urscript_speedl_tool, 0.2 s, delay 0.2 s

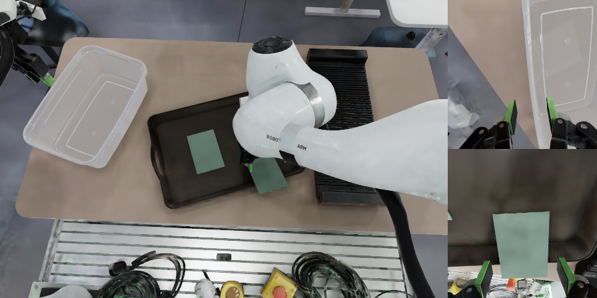R 114 712 233, 9 95 -31, 96 0 28, 88. L -470 631 440, 20 98 -7, 92 -21 -34, 44. Camera 906, 0 93 36, 100 0 0

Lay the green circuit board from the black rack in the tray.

speedl(in_tool([-0.001, 0.001, 0.059, 0.00, 0.00, 0.00]), a=5) # right
rq_move(0) # right
speedl(in_tool([0.000, 0.000, 0.000, 0.00, 0.00, 0.00]), a=5) # left
rq_move(128) # left
